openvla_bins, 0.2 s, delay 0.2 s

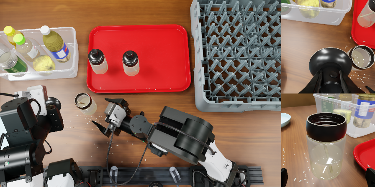R -139 64 848, -87 -38 31, 46 -85 25, 90. L -272 47 710, -9 -38 92, 98 -20 2, 21. Camera 889, -2 -31 -95

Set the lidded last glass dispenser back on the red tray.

128 129 129 128 128 128 245 128 128 129 128 129 127 0
